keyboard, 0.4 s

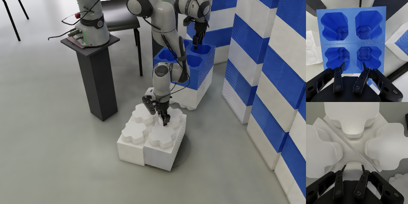R 11 1167 1145, 0 100 2, -41 -2 91, 55. L 241 942 1558, -5 100 3, 51 0 86, 64. Camera 1353, -2 67 75, 100 4 0

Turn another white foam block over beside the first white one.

R> x40 L> s1
